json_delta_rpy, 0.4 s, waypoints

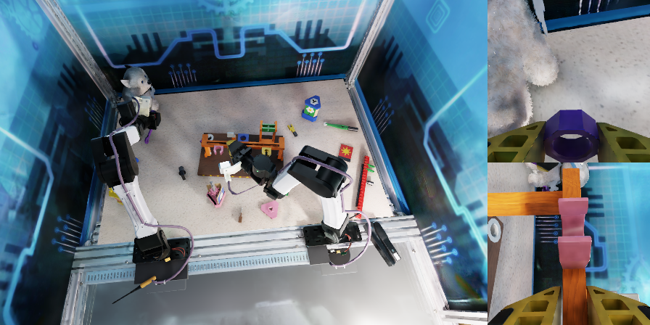R 332 33 146, 80 60 0, 0 0 100, 14. L 569 361 66, 80 -19 -57, -23 -97 0, 31. Camera -185 9 982, 46 -2 -89, -9 -100 -2

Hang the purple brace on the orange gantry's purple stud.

{"right": {"rotation": {"roll": 0.0, "pitch": 0.1, "yaw": 0.0}, "grip": 0.00}, "left": {"position": {"x": -0.1, "y": -1.0, "z": -0.5}, "rotation": {"roll": 0.0, "pitch": -0.5, "yaw": -0.5}, "grip": 0.00}}
